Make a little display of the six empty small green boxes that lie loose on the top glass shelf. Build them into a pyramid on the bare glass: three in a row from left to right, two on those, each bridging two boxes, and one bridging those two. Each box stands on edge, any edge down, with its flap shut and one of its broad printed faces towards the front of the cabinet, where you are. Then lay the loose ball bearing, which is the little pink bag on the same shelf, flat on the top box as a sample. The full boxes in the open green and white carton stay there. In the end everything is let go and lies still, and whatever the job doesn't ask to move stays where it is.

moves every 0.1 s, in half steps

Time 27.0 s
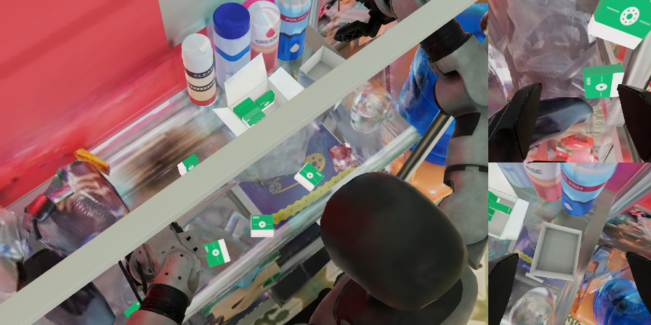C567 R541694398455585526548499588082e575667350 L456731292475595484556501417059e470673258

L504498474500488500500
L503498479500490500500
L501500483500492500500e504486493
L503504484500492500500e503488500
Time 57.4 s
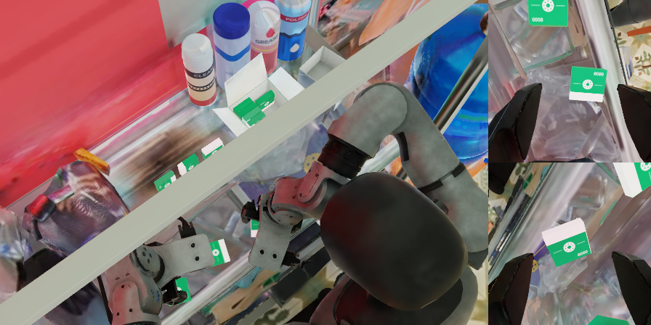C567 R506730321482598508405481524059e541661338 L472726297527596510532501405059e472675247

R502510501509472474500
R502510504511472472500
R498510506511472472500
R495508509508478478500
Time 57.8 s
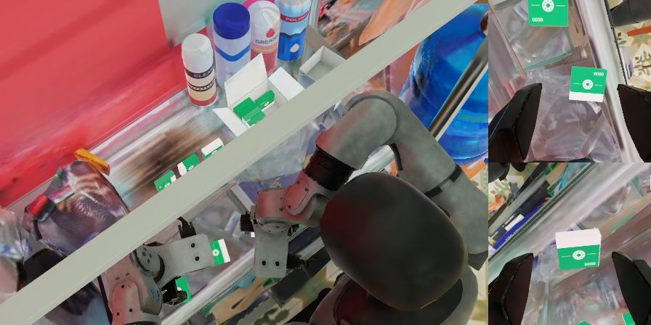C567 R507732320498599512400497503059e538659334 L472726297527596510532501405059e472675247

R494506510506484484500
R494500510504494493500
R492496509
R494496508
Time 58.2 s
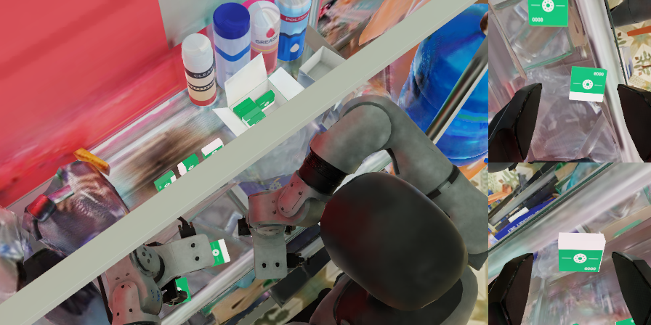C567 R507733320503599513400503496059e536659332 L472726297527596510532501405059e472675247

R494496508
R494496508
R494496508
R494496508
R494496508
R494496508
R494496508
R495496506
R496498505
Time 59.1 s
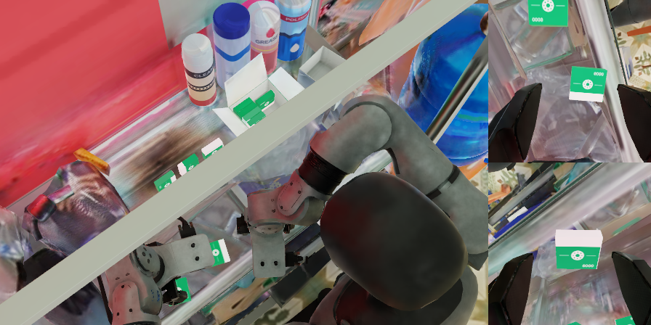C567 R507733321502599513400503497059e536659332 L472726297527596510532501405059e472675247

hold
hold
hold
hold
R497508503
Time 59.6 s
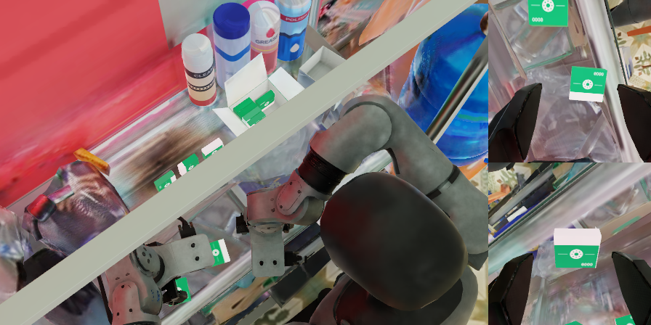C567 R506733321502599514400502498059e536660332 L472726297527596510532501405059e472675247

R492518506
R493524505
R495524503
R497520500
